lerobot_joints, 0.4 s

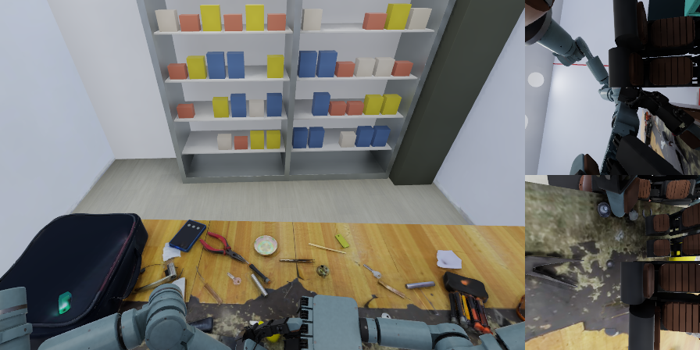R joints 148 -55 -33 102 64 33 153, 257 -98 10, 5 -2 -100, -53 -85 -1, 29, tips -73 -77 105, -75 -113 112, -53 -126 111, -14 -81 61, 5 -92 52. L joints -125 -86 -19 79 -63 -55 37, 228 -88 90, 10 -79 61, -49 -57 -66, 146, tips -82 48 121, -117 208 89, -93 223 82, -12 82 61, 8 92 53. Torso joints 136. Base. Camera 56 2 664, 79 0 -61, 0 -100 0
{"right_j1.pos": 148.2, "right_j2.pos": -54.9, "right_j3.pos": -32.8, "right_j4.pos": 102.3, "right_j5.pos": 63.7, "right_j6.pos": 32.9, "right_j7.pos": 152.5, "right_grip.pos": 20, "right_thumb_x.pos": -73.1, "right_thumb_y.pos": -76.7, "right_thumb_z.pos": 105.1, "right_index_x.pos": -74.6, "right_index_y.pos": -112.5, "right_index_z.pos": 111.8, "right_middle_x.pos": -53.3, "right_middle_y.pos": -126.4, "right_middle_z.pos": 111.0, "right_ring_x.pos": -14.0, "right_ring_y.pos": -81.1, "right_ring_z.pos": 60.9, "right_little_x.pos": 5.4, "right_little_y.pos": -91.8, "right_little_z.pos": 52.1, "left_j1.pos": -124.5, "left_j2.pos": -86.1, "left_j3.pos": -19.4, "left_j4.pos": 79.4, "left_j5.pos": -62.7, "left_j6.pos": -55.2, "left_j7.pos": 36.9, "left_grip.pos": 99, "left_thumb_x.pos": -81.8, "left_thumb_y.pos": 47.6, "left_thumb_z.pos": 120.6, "left_index_x.pos": -116.8, "left_index_y.pos": 208.2, "left_index_z.pos": 88.8, "left_middle_x.pos": -92.5, "left_middle_y.pos": 222.6, "left_middle_z.pos": 81.9, "left_ring_x.pos": -12.0, "left_ring_y.pos": 82.4, "left_ring_z.pos": 61.5, "left_little_x.pos": 8.4, "left_little_y.pos": 91.9, "left_little_z.pos": 53.4, "t1.pos": 136.1, "forward.pos": 0.0, "left.pos": 0.0, "turn_left.pos": 0.0}

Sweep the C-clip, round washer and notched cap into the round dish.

{"right_j1.pos": 145.5, "right_j2.pos": -54.1, "right_j3.pos": -30.6, "right_j4.pos": 105.0, "right_j5.pos": 65.8, "right_j6.pos": 30.6, "right_j7.pos": 147.5, "right_grip.pos": 20, "right_thumb_x.pos": -73.5, "right_thumb_y.pos": -77.3, "right_thumb_z.pos": 104.6, "right_index_x.pos": -74.3, "right_index_y.pos": -111.8, "right_index_z.pos": 111.4, "right_middle_x.pos": -53.3, "right_middle_y.pos": -126.4, "right_middle_z.pos": 111.0, "right_ring_x.pos": -14.0, "right_ring_y.pos": -81.0, "right_ring_z.pos": 60.8, "right_little_x.pos": 5.4, "right_little_y.pos": -91.7, "right_little_z.pos": 51.8, "left_j1.pos": -124.5, "left_j2.pos": -86.1, "left_j3.pos": -19.4, "left_j4.pos": 79.4, "left_j5.pos": -62.7, "left_j6.pos": -55.2, "left_j7.pos": 37.1, "left_grip.pos": 100, "left_thumb_x.pos": -80.9, "left_thumb_y.pos": 47.0, "left_thumb_z.pos": 120.6, "left_index_x.pos": -116.4, "left_index_y.pos": 207.5, "left_index_z.pos": 89.5, "left_middle_x.pos": -92.4, "left_middle_y.pos": 222.4, "left_middle_z.pos": 82.1, "left_ring_x.pos": -12.0, "left_ring_y.pos": 82.2, "left_ring_z.pos": 61.0, "left_little_x.pos": 8.4, "left_little_y.pos": 91.7, "left_little_z.pos": 52.8, "t1.pos": 136.1, "forward.pos": 0.0, "left.pos": 0.0, "turn_left.pos": 0.0}
